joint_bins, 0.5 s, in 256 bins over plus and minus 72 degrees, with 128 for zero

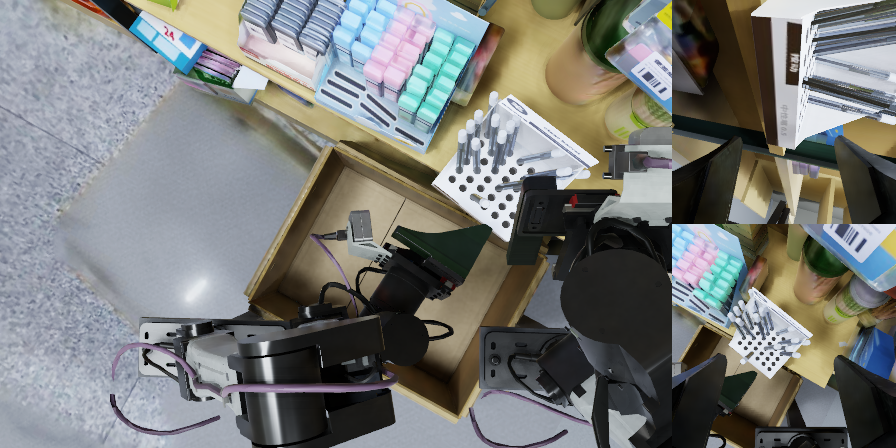R joints 40 48 74 -66 33 23, 194 -172 314, 84 0 -54, 1 -100 2, 87. L joints -81 121 16 83 -46 -105, 155 -107 29, 81 -52 -26, 20 -16 97, 76. Camera 144 -12 872, 3 9 -100, 2 -100 -9

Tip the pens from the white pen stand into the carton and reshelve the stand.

128 128 128 128 128 128 255 128 128 128 129 128 129 223
